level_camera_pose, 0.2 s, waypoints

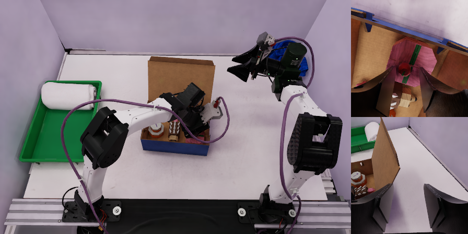R 203 673 630, -91 1 41, 41 -1 91, 49. L 73 883 470, 53 84 9, 20 -2 -98, 37. Camera 943, 0 85 52, 100 0 0
R551668407409501541541499591049 L518721367553584509520498402037

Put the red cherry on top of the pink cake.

R547668409406500535535499594050 L517714368552584511521499402038
